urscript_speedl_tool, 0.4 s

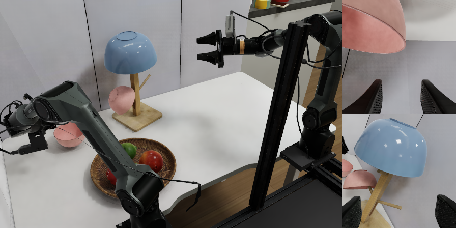R 105 415 1030, -100 6 6, 3 -43 90, 69. L -434 629 868, 2 56 83, -98 17 -10, 35. Camera 733, 0 56 83, 100 0 0

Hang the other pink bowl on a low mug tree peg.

speedl(in_tool([0.013, 0.011, -0.017, -0.05, 0.00, -0.01]), a=5) # right
rq_move(77) # right
speedl(in_tool([0.000, 0.000, 0.000, 0.00, 0.00, 0.00]), a=5) # left
rq_move(169) # left
